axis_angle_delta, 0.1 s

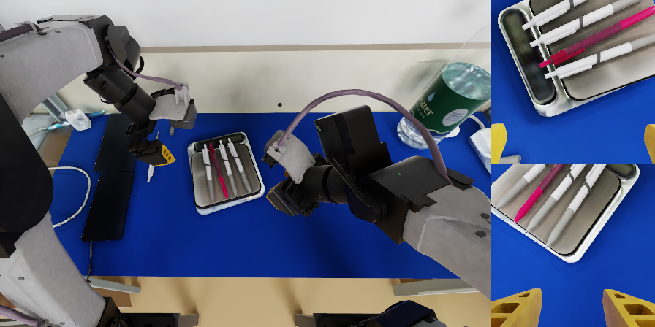R 256 -68 106, 36 48 -80, 79 -61 -1, 42. L 363 149 102, -8 -47 -88, -99 15 1, 94. Camera 52 0 555, 48 0 -88, 0 -100 0

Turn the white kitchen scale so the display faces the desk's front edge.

right position: 0.1 0.0 -0.8; rotation: -0.75 0.59 0.29 0.2; gripper: 4.2
left position: 0.4 0.1 -0.7; rotation: 0.98 0.16 0.07 2.3
